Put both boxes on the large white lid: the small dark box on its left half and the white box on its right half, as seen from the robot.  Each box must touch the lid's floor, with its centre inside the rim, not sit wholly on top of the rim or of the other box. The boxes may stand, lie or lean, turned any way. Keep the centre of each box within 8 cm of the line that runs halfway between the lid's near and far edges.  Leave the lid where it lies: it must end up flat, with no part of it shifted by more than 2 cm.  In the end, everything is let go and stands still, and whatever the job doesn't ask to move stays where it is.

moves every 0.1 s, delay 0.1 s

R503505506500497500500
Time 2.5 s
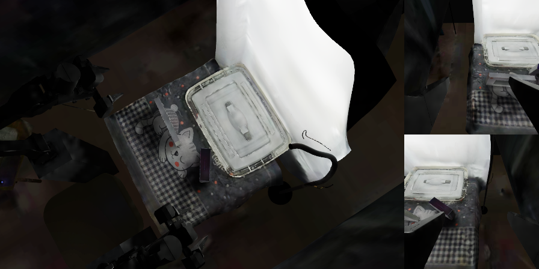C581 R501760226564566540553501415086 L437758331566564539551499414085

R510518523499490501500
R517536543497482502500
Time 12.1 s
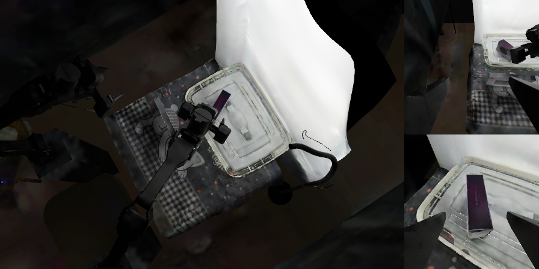C581 R513803317540568561584500446085 L437758331566564539551499414085

R496488495
R497489494
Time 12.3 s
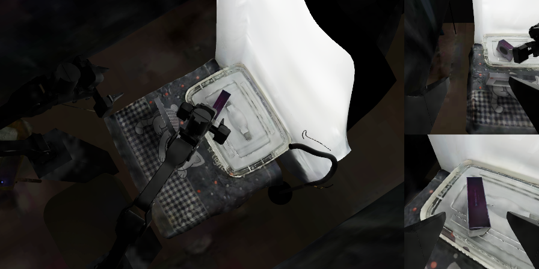C581 R512800316540568561584500446085 L437758331566564539551499414085

R497488494
R497489495
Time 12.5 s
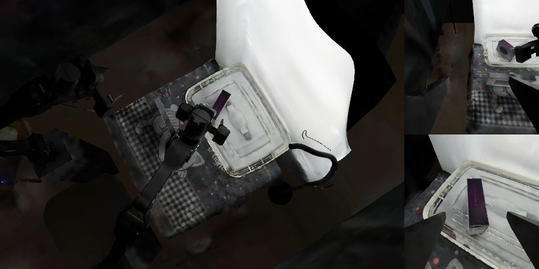C581 R512798315540568561584500446085 L437758331566564539551499414085

R498494497
hold
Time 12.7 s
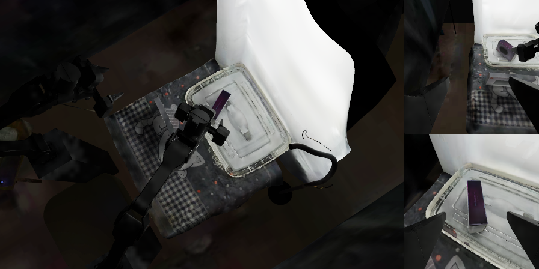C581 R511796314540568562584500446085 L437758331566564539551499414085

hold
hold
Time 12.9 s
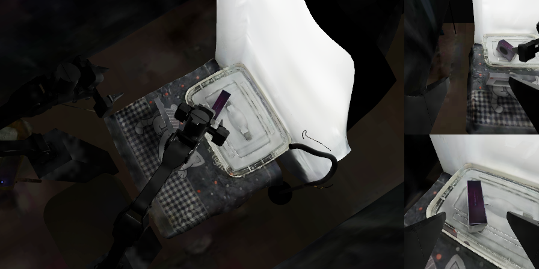C581 R511796314540568561584500446085 L437758331566564539551499414085

hold
R496501499499497500500
R484502496496490501500
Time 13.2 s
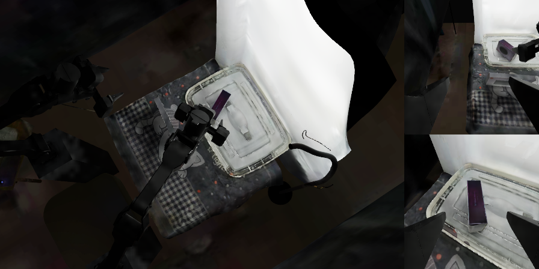C581 R511796314539568561584500446085 L437758331566564539551499414085

R469502492493481501500
R456501486492474502500
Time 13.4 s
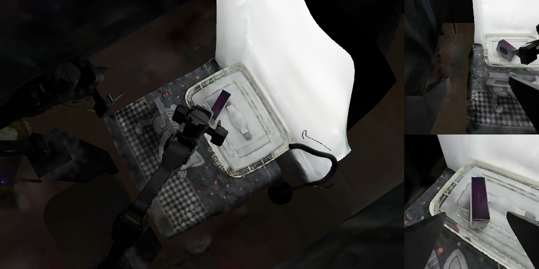C581 R505796313531572563590499457085 L437758331566564539551499414085

R447500482493469502500
R444499479495468502500
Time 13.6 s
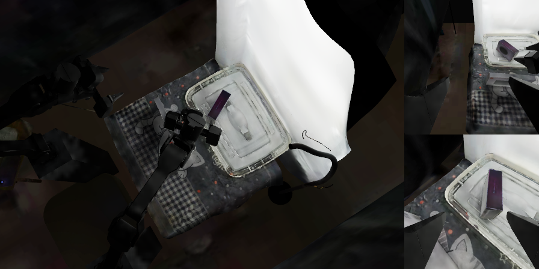C581 R495796309516575564597499477085 L437758331566564539551499414085

R448497479498471502500
R457496481499477502500
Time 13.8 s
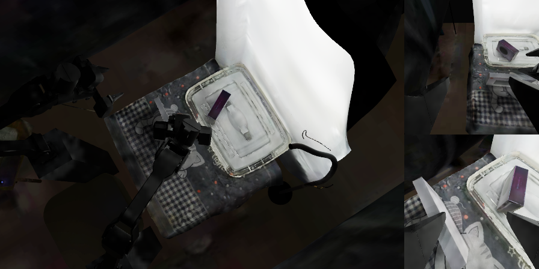C581 R484795305501576565600500498085 L437758331566564539551499414085

R474497487500486502500
R488498494500494501500
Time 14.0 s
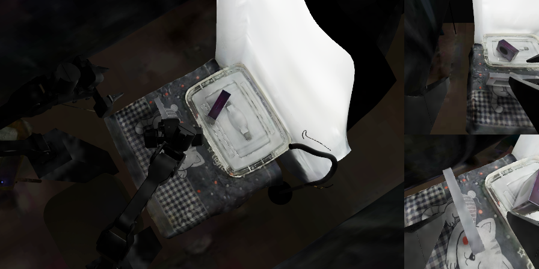C581 R478794302492576565599502510085 L437758331566564539551499414085

R498500498
hold
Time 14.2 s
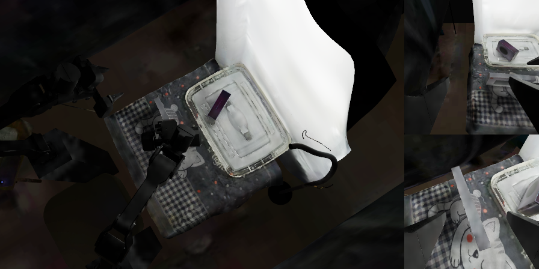C581 R477794302491576565599503511085 L437758331566564539551499414085

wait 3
R500505501500499500488
R499510503500499500488
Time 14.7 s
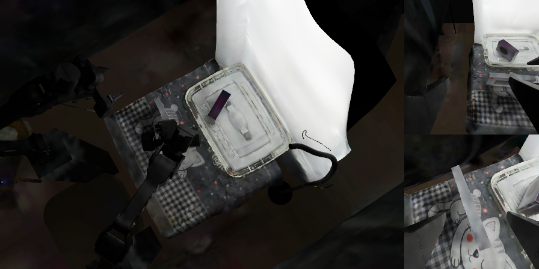C581 R477794302491576565599503511076 L437758331566564539551499414085

R499514503
R500515502
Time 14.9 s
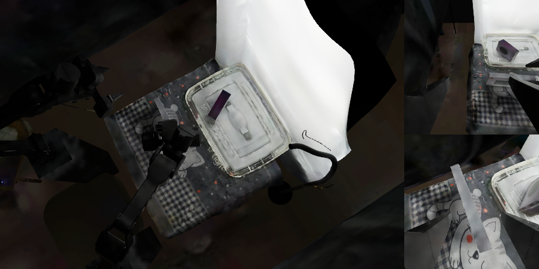C581 R477797302491576565599503511075 L437758331566564539551499414085

R500514502500499500500
R499514503
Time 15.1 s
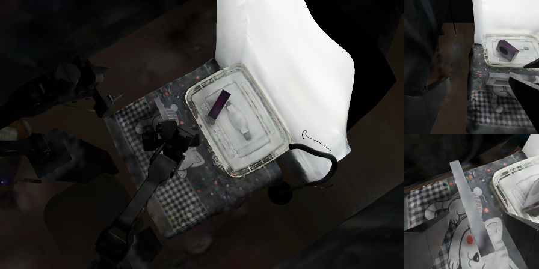C581 R477800303491576565599503511073 L437758331566564539551499414085

R498514503
R498514503
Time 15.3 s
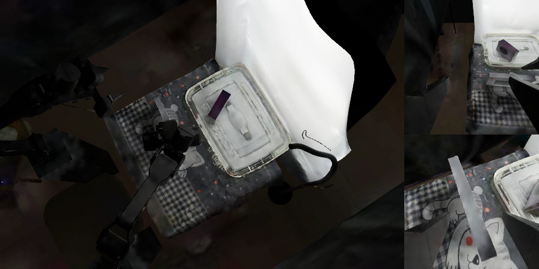C581 R477802303490576565599503512073 L437758331566564539551499414085

R499514503
R500513503
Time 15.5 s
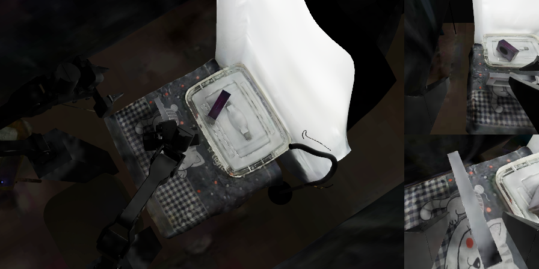C581 R476805304490576565599502512073 L437758331566564539551499414085

R500510502
R499507501
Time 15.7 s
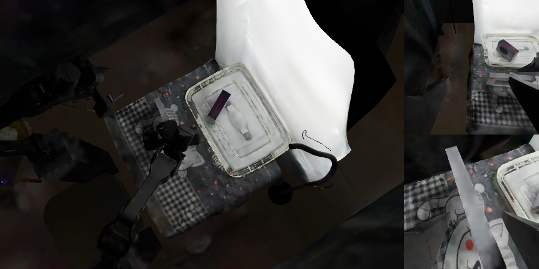C581 R476807304490576565599502512073 L437758331566564539551499414085

R500504500500499500460
R500502500500499500460
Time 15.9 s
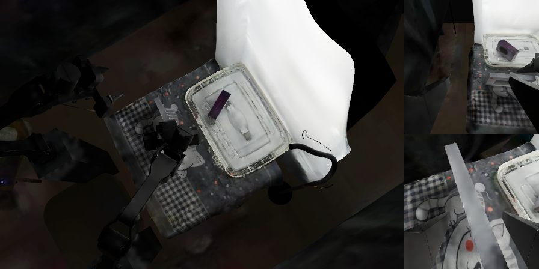C581 R476808304490576565599502513059 L437758331566564539551499414085

R500501500500500500460
R500500501500500500463
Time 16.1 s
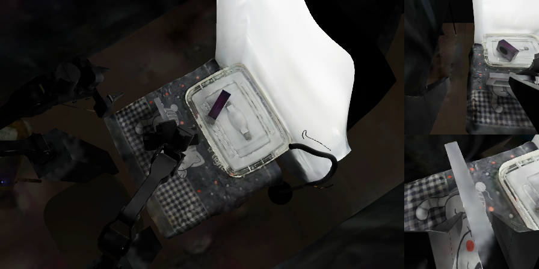C581 R476808304490576565599502513020 L437758331566564539551499414085

R501500500500500500480
R500500500500500500484
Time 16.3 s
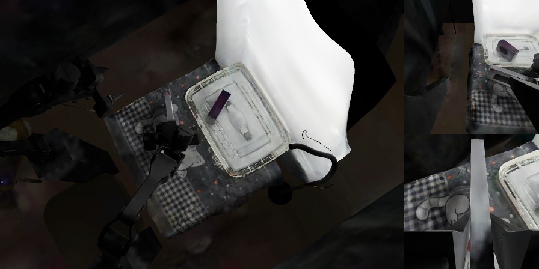C581 R476808304489576564599503513016 L437758331566564539551499414085

R501501500500500500484
R500500500500500500484
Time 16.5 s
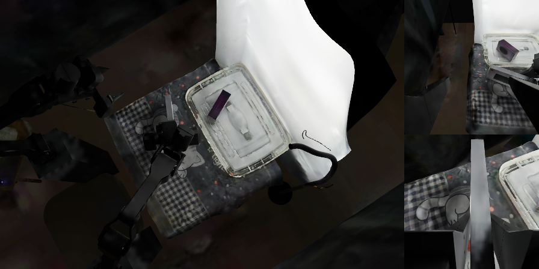C581 R476808304489576564599503513016 L437758331566564539551499414085

R501493500
R500488500
R500486500
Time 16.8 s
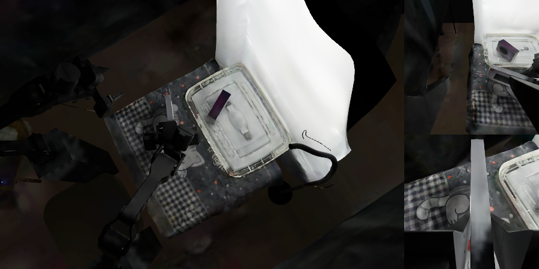C581 R476807304489576564599503513016 L437758331566564539551499414085

R500485501
R500483501
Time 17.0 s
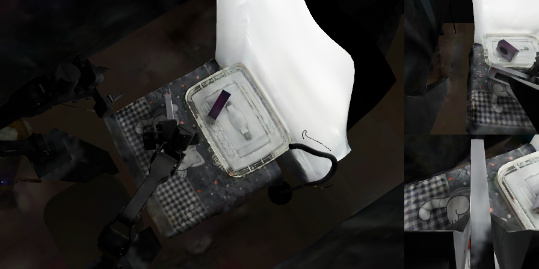C581 R476805304489576564599503513016 L437758331566564539551499414085

R500482500
R500483500
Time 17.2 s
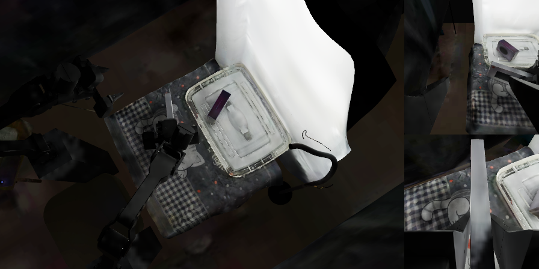C581 R476801304489576564599503513016 L437758331566564539551499414085

R500487501
R500487501
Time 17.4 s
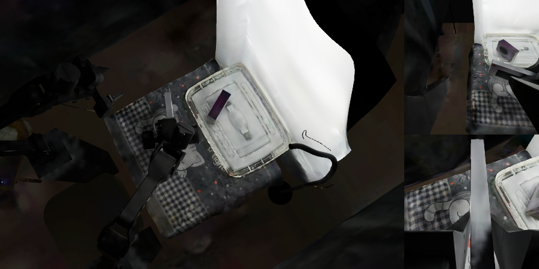C581 R476799304489576564599503513016 L437758331566564539551499414085

R500485501
R500483501
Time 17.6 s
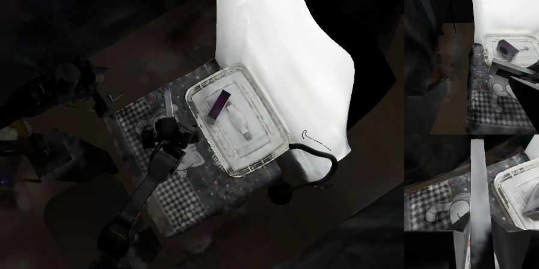C581 R476796305489576564599503513016 L437758331566564539551499414085

R499483500
R499483500
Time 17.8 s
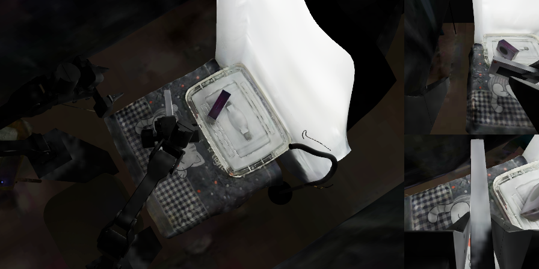C581 R476793305490576564599503513016 L437758331566564539551499414085

R500484500
R501482501
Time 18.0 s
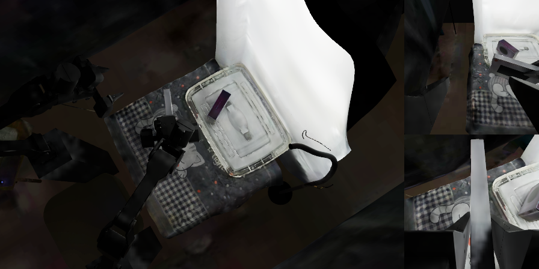C581 R476790305490576564599503513016 L437758331566564539551499414085

R500483500
R500483500
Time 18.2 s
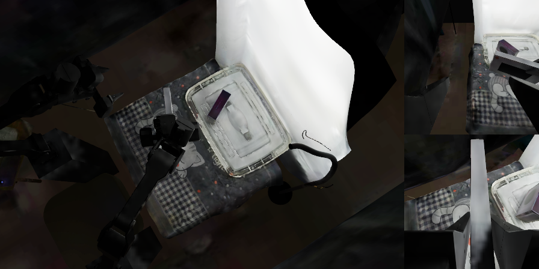C581 R477787305490576564599503513016 L437758331566564539551499414085

R500484500
R500484501
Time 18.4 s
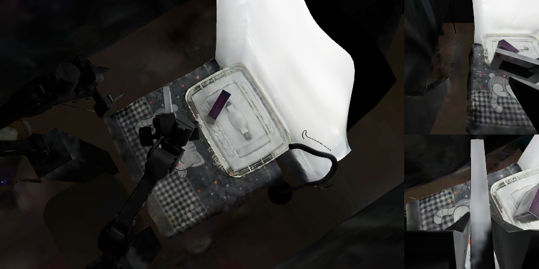C581 R477784305490576564599503513016 L437758331566564539551499414085

R499484501
R499483500
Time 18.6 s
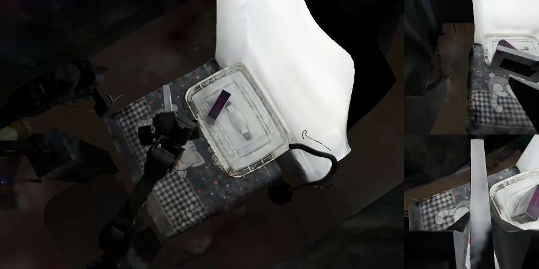C581 R477781305490576564599503513016 L437758331566564539551499414085

R499483500
R500489500
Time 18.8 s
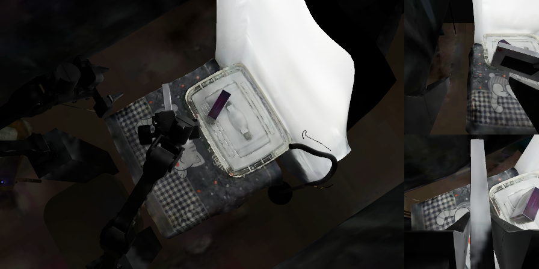C581 R477778305490576564599503513016 L437758331566564539551499414085

R501496500
R500500501
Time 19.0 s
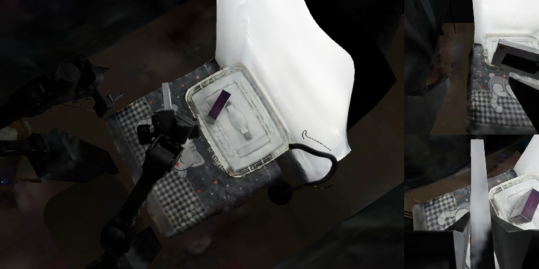C581 R477777305490576564599503513016 L437758331566564539551499414085

hold
hold
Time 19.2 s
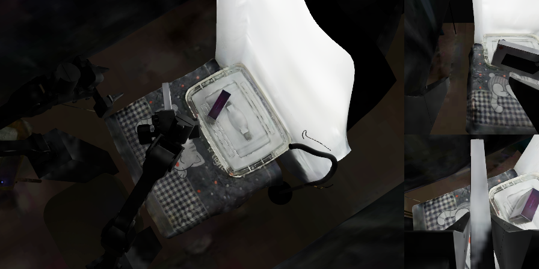C581 R477778305490576564599503513016 L437758331566564539551499414085

R499498500
hold
R509501500500504500490
R534505499500514499490
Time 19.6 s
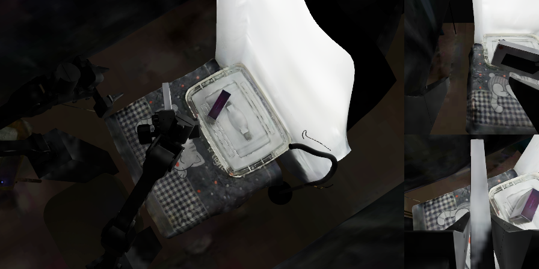C581 R477777306490576564599503512016 L437758331566564539551499414085

R566512495501526498490
R593517488502537498490
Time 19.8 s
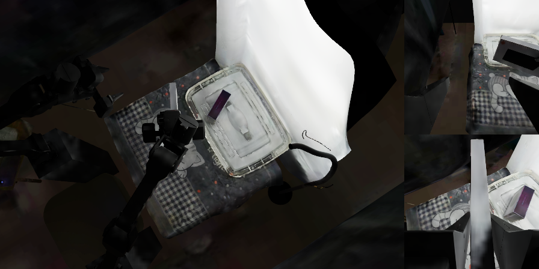C581 R489779305502576565600501496016 L437758331566564539551499414085

R606518478504543498490
R606515469506544498490
